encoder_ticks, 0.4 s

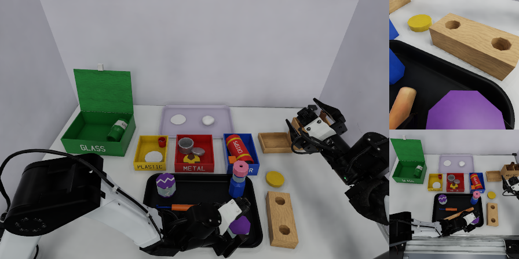R joints 21 59 21 49 0 -45, 330 -269 300, 92 36 18, -14 71 -69, 77. L joints -78 123 61 32 -14 -7, 162 -110 41, 42 -76 -50, -88 -47 -2, 73. Camera -169 5 677, 75 0 -66, 1 -100 1
2292,2722,2287,2600,2050,1540,77,1164,3452,2738,2407,1886,1963,73

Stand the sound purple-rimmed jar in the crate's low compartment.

2292,2722,2287,2600,2050,1540,77,1162,3451,2741,2408,1893,1956,14
